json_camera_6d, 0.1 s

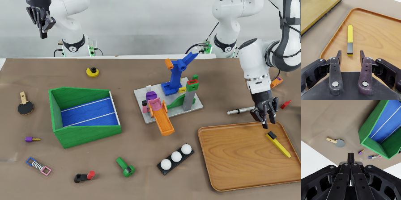R -378 -231 836, -18 72 67, 78 52 -35, 0. L 483 96 962, 36 90 26, -84 43 -33, 42. Camera 896, 2 -58 -82
{"right": {"position": [-0.378, -0.231, 0.836], "rotation": [0.601, -0.458, 0.655, 0.778, 0.524, -0.347], "gripper": 0.000}, "left": {"position": [0.483, 0.096, 0.962], "rotation": [0.405, 0.099, -0.909, -0.842, 0.427, -0.329], "gripper": 0.042}}

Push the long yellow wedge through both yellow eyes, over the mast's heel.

{"right": {"position": [-0.378, -0.231, 0.836], "rotation": [0.601, -0.458, 0.654, 0.778, 0.524, -0.348], "gripper": 0.000}, "left": {"position": [0.490, 0.115, 0.968], "rotation": [0.404, 0.098, -0.909, -0.842, 0.427, -0.329], "gripper": 0.042}}
